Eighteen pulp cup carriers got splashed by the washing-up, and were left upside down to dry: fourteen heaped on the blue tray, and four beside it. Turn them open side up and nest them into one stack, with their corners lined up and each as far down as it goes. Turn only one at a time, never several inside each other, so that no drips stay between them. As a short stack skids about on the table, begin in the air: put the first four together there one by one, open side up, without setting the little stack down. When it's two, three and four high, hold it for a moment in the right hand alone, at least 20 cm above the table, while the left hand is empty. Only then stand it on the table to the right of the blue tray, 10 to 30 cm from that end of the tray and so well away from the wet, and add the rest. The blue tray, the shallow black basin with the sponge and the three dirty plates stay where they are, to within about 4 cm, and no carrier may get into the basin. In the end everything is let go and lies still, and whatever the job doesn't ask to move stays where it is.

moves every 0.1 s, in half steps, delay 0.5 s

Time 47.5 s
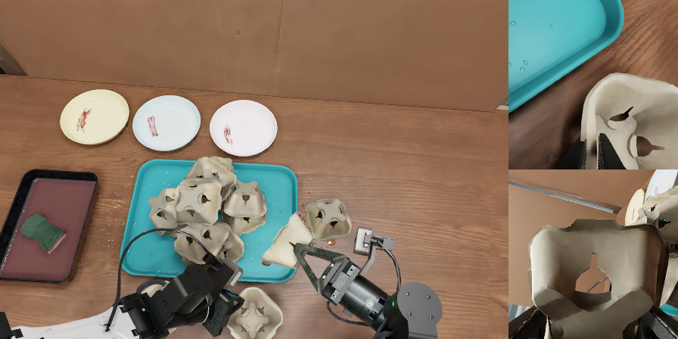C562 R518650287420504560519596518061 L497702275569570519564453439022

R486508503494504505490 L480430500493494491500
R486508505494504505490 L491424507485488485500
R486510505494504503490 L497432508474482484500
R486512505494504503490 L503430512470478483500
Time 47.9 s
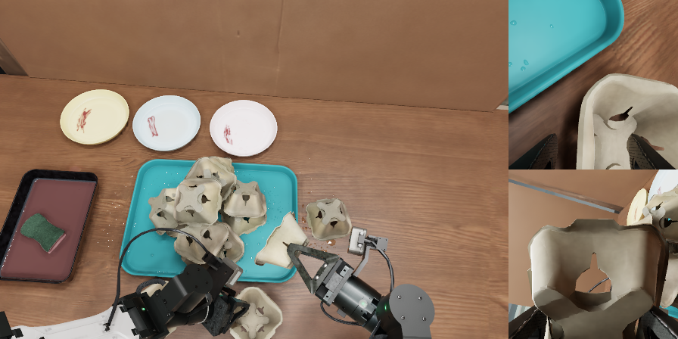C562 R516649287420504560519596519061 L495703274567572517565453440045

R486512505494506503490 L503430514466476483493
R486512505494506503490 L503430514464476483493
R486514505492506505490 L503430514464476481500
R487514507492504505490 L503428514464476481500
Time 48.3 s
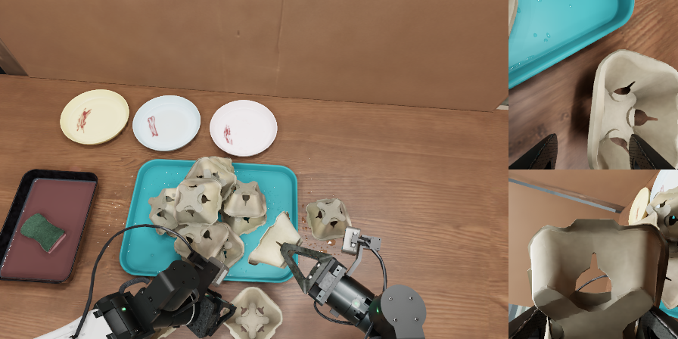C562 R513648287420503560519596520061 L489696272566574514569448449045

R487516507492504503490 L501430514464476481500
R487522507490504503490 L501428514464476483500
R486518505492504503490 L501430514464476483500
R486518505492504503490 L501430516464476483500
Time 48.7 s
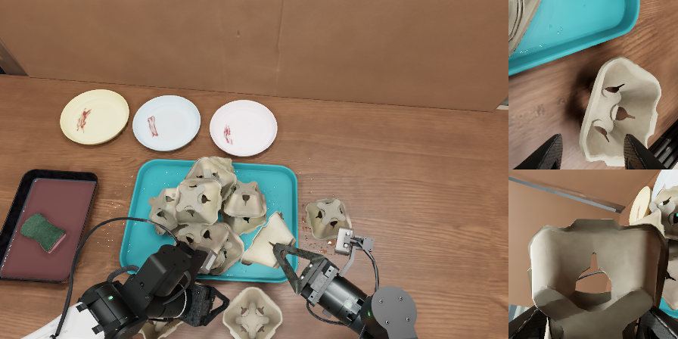C562 R510648287420503560519596520061 L487689274567574508573437472039

R486520505490504503490 L499432516464476483500
R486520505490504503490 L497436514462476483500
R486518505492504503490 L497438514462476485500
R484518505492504503490 L497438514462476485500
